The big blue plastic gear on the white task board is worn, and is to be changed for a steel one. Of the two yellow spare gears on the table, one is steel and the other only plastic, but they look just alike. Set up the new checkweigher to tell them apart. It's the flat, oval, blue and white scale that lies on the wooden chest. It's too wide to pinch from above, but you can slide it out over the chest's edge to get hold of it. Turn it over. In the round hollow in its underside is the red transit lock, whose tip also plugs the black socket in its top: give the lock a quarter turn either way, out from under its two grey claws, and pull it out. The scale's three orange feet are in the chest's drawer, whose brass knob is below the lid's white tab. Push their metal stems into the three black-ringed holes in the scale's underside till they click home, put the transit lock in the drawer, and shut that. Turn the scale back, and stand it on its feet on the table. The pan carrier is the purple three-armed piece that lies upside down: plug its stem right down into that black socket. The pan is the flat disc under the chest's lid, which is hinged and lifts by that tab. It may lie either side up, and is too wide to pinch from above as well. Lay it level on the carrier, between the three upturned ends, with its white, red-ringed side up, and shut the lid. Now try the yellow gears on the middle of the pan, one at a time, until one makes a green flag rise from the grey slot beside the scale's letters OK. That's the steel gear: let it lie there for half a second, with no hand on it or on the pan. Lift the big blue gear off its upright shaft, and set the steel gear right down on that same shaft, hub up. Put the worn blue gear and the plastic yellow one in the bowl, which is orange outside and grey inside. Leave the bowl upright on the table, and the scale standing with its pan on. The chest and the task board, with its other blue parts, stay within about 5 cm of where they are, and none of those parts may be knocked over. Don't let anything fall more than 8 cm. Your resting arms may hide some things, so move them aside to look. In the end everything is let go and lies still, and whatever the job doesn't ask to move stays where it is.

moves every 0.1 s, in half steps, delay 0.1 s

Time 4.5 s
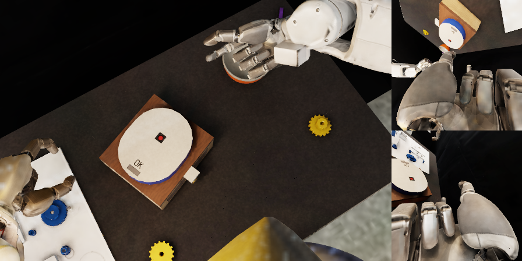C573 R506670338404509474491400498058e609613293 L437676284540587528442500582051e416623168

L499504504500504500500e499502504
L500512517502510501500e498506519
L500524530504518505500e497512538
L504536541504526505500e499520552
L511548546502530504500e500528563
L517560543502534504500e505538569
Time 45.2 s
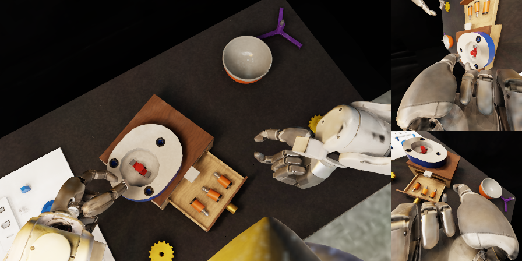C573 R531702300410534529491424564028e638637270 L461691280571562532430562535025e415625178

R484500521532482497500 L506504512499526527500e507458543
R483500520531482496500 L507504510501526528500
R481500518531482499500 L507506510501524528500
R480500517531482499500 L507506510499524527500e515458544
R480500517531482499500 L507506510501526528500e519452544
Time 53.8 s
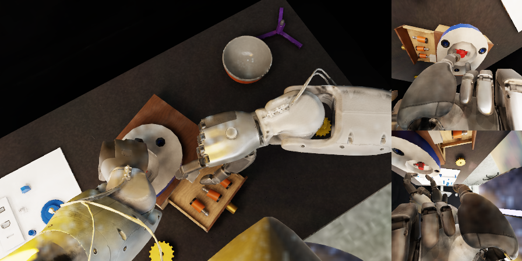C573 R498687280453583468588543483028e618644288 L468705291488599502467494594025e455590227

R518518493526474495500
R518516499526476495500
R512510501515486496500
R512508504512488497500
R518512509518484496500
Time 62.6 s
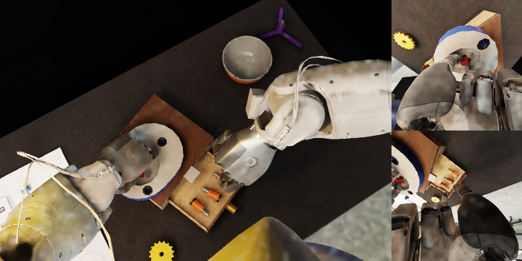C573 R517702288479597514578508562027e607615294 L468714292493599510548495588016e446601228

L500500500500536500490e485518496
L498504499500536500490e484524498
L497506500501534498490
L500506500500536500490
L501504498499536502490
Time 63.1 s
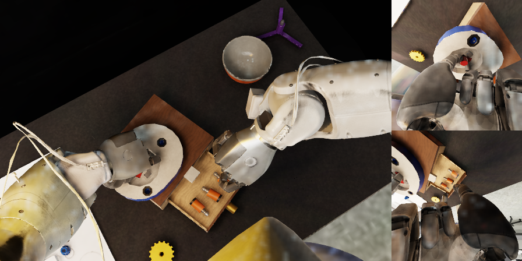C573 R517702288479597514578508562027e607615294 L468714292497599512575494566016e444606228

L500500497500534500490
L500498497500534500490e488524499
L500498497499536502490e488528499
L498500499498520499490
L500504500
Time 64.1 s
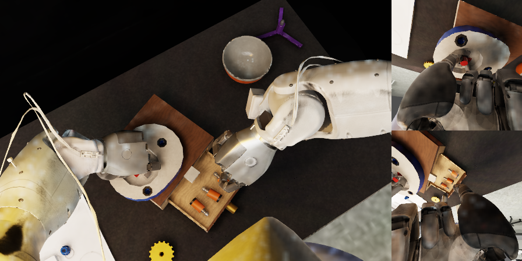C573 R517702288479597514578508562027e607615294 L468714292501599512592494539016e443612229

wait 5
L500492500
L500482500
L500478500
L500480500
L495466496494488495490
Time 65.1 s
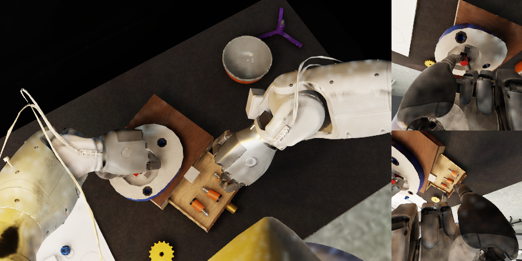C573 R517702288479597514578508562027e607615294 L468711291501599511592495539016e443610229

L489454494486478492490
L490452493491472496490
L495472496495484496490
L497494500e486502489
Le489506494
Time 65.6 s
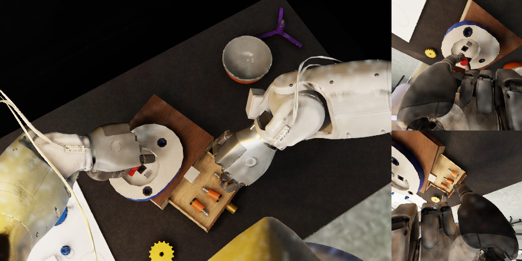C573 R517702288479597514578508562027e607615294 L467702290504600506584494554016e444601227

hold
hold
hold
R495506496e492498504
R480522487497500500500e466494512
R464540475e433490519
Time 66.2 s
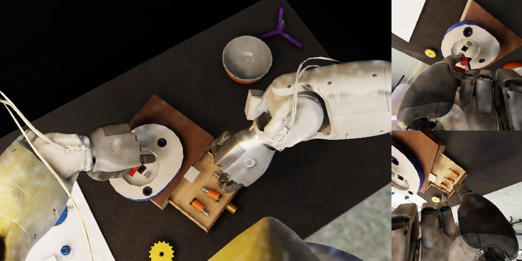C573 R516703287479597514578509562027e604614295 L467702290504600506584493554016e443602226

R455556463496500499500e406486522
R453566459e387488517
R456570459501500498500e377492510
R461568463e380496499
R467558467503498500500e393502492
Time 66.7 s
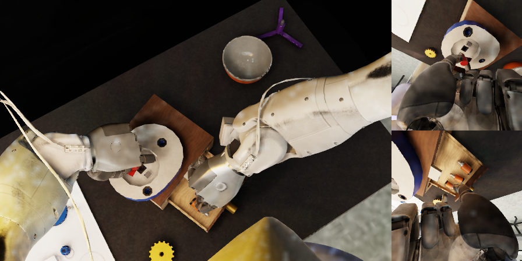C573 R504719278479597512579509561027e579611299 L467702290504600506584493554016e443602226

R475544473e417502487
R486526485503500500500e450502490
R495510494e481502496
hold
hold
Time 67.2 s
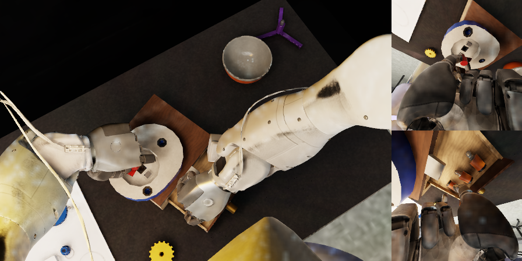C573 R499726274479597514578508561027e563612297 L467702290504600506584493554016e443602226

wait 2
L497498498e495498496
L486498489497494500490e480500483
L470496480494486498490e463504467
L458494473495478496490e449508449
L448490466495474496490e436512432
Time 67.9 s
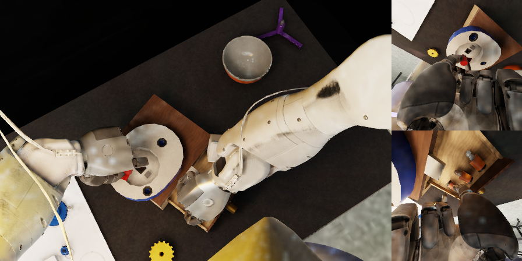C573 R499727273479597514579508561027e563612297 L462701287504600503580495560016e437603220

L440486460492470497490e433518417
L434484455494468498490e435522403
L429482451497468498490e442526394
L426478452498466499490e451532385
L424476448499464502490e463534384
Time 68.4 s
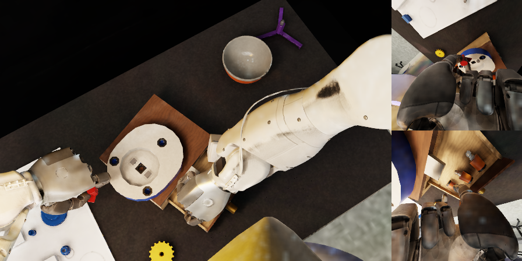C573 R499727273479597514579508561027e563612297 L445697275506600500559497580016e422608196

L425476446499464504490e474534385
L428476446499466504490e486536392
L436480449499470504490e496532406
L445484456501474506490e502528424
L458488466501480506490e505520444
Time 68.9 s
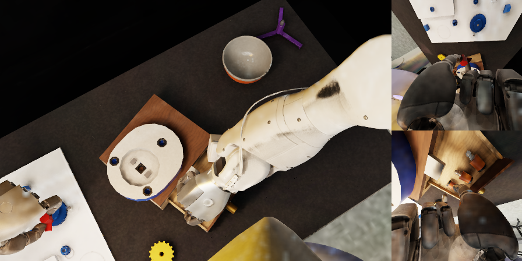C573 R499727273479597514579508561027e563612297 L426691261501600500533500595016e416617169

L476492479500488503490e504512468
L492496494e501506488
hold
hold
hold
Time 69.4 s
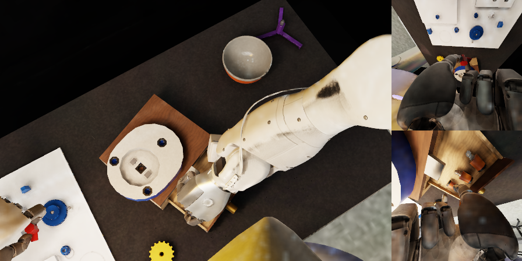C573 R499727273479597514579508561027e563612297 L422690257499600500526500597016e417619161

hold
R499504502
R499506502
R499506502
R499506502e474490491
R500506500e467488487
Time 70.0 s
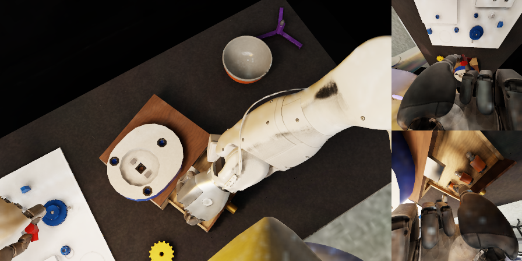C573 R499728274479597514579508561027e562613297 L422690257499600500526500597016e417619161

R499506502
R499504502
R500506500
R499506502e477496490
R500506500499498502500e474494488
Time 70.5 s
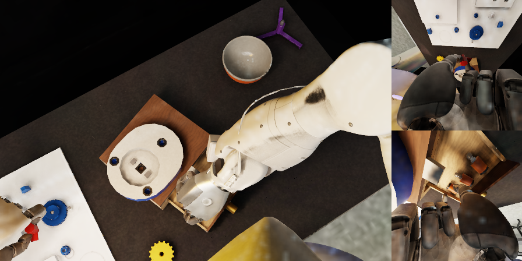C573 R499730274479597514579508561027e558612296 L422690257499600500526500597015e417619161

R499506502
R499506502
R500504500
R500504500
R500506500
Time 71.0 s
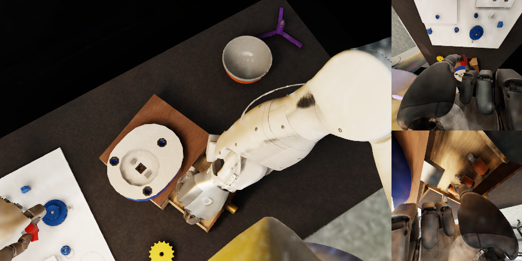C573 R499731275478597514578509561027e554612294 L422690257499600500526500597015e417619161

R500508500e485500494
R500506500e485500494
R498504499
R498506499
R500506500
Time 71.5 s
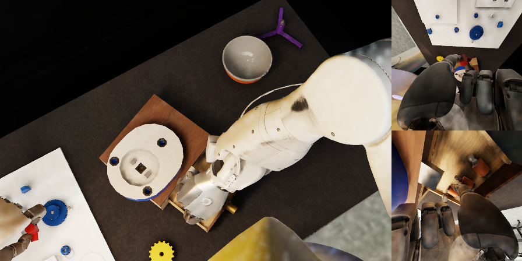C573 R499733274478597514578509562027e552613294 L422690257499600500526500597015e417619161

R500506500
R500506500
R500500500
R500500500
hold
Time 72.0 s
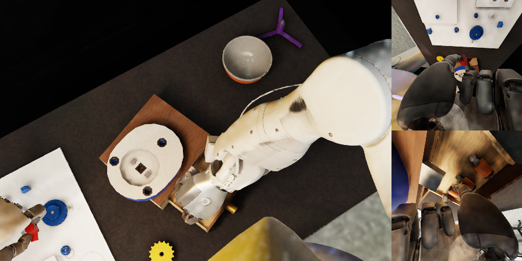C573 R498733275478597514578509562027e552613294 L422690257499600500526500597015e417619161

hold
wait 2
R501498498
R504498495
R504498498
R502500501
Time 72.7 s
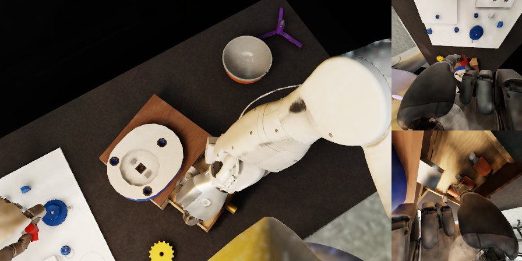C573 R498733274478597514578509562027e552613294 L422690257499600500526500597015e417619161

R502502501
R503504500
R501504498
R503504500
R504506501
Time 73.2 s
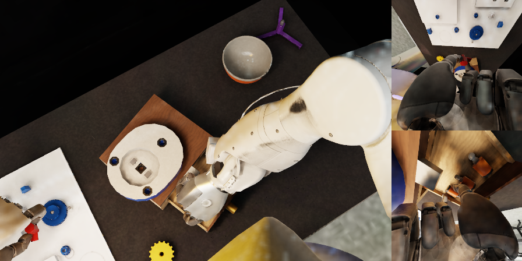C573 R498734274478597514578509562027e552613294 L422690257499600500526500597015e417619161

R500500500
hold
hold
hold
hold
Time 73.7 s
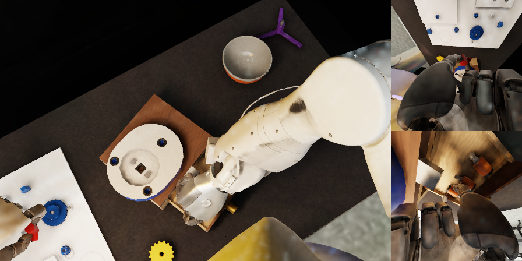C573 R498734274478597514578509562027e552614294 L422690257499600500526500597015e417619161

R502502501500500500473
R502502501500500500473
R500500500500500500484
R500500500501500498484
R503484500501500498484
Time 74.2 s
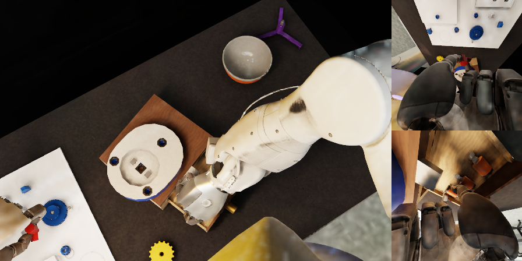C573 R498734274478597514578509561018e552613294 L422690257499600500526500597015e417619161

R508468499
R506452499
R504444498
R503432500
R500422500
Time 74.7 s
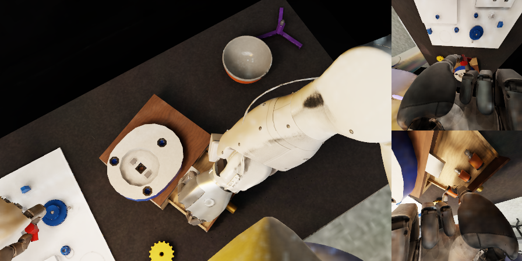C573 R500723273479597514579508561018e555604292 L422690257499600500526500597015e417619161

R499452502
R500488500
hold
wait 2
R496494495e514504508
R495482484496496502490e546516522
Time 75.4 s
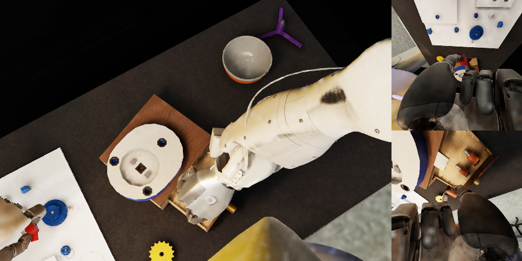C573 R500715273479597514578508561018e560597291 L422690257499600500526500597015e417619161

R493466480e580530533
R494450491e605540534
R502442511e611544526
R509446522503504500490e595538514
R510464520504506498490e562524504
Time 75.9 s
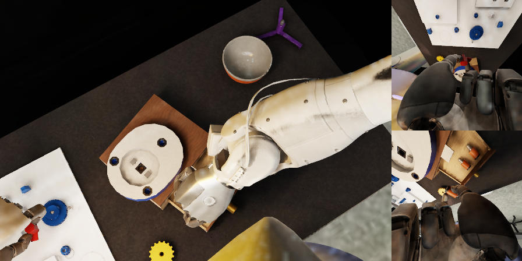C573 R499703271478597513577509563018e580605297 L422690257499600500526500597015e417619161

R506486509e524510501
hold
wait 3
Re500502500
R500500497497502500490e500502500
R496500495494504501490e499504502
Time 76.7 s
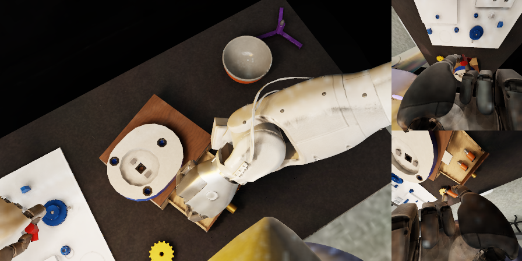C573 R500700273479597514579508561018e587608298 L422690257499600500526500597015e417619161

R493500490490506500490e499506502
R492498487487510500490e499508502
R492496484486512499490e500508503
R490496483483514500490e498510503
R489498482481516498490e498512503
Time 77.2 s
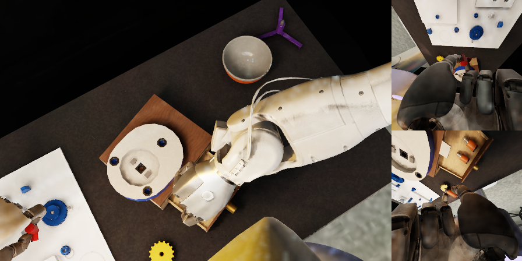C573 R498699270480598505584514553018e587610298 L422690257499600500526500597015e417619161

R486496479478516499490e498514503
R484496481477518497490e498514503
R484494478474522498490e499516504
R484494478472524497490e499518504
R481492478469524494490e499520504
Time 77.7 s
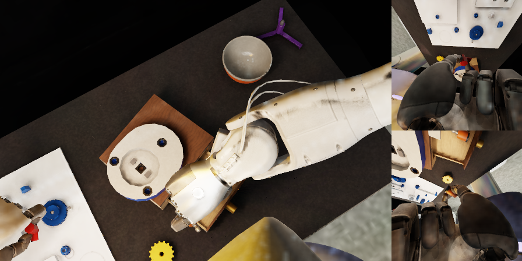C573 R494698264482597487592522533018e587614299 L422690257499600500526500597015e417619161

R480492480469526494490e498520503
R480492480468528493490e499520504
R480492480464528491490e499522504
R479492484463530489490e499524504
R478492486463530489490e500524503
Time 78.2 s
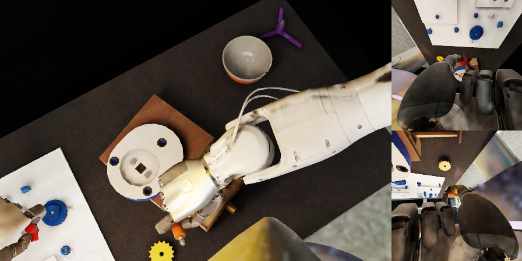C573 R489695258482590461598520501018e586619300 L422690257499600500526500597015e417619161

R480492487461530488490e500526503
R478492489460532487490e500526503
R479494492459532484490e500526503
R480496493456530482490e500528500
R480496493453532482490e502528501
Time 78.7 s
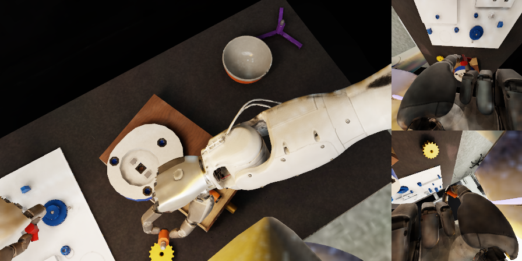C573 R483693255477573435595501467018e586626301 L422690257499600500526500597015e417619161

R482496494454532481490e503528500
R482498497453530479490e503530500
R485500496451530478490e504530498
R487502498451528478490e504530498
R487502498450528477490e502530497
